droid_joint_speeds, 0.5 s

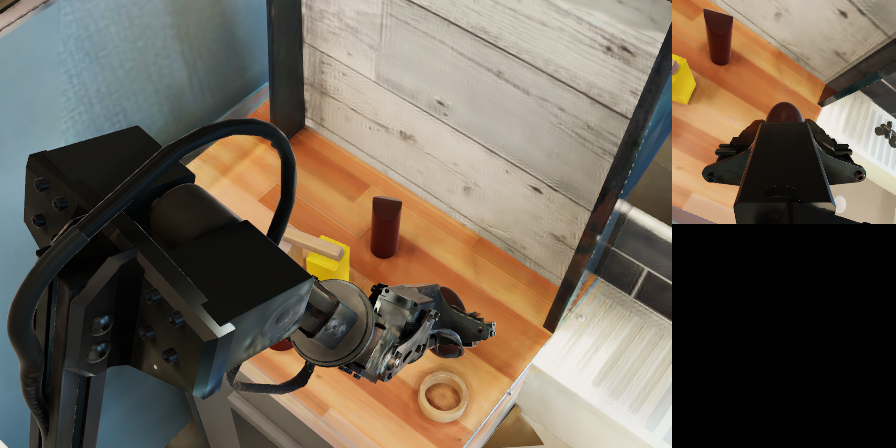R joints -3 22 45 -13 -19 -24, 341 -6 72, 67 4 -74, 45 -81 36, 38. Camera 38 -166 672, 43 40 -81, 68 -74 0

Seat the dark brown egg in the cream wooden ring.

[-0.21, 0.22, 0.26, -0.01, -0.99, 0.33, 1.00]
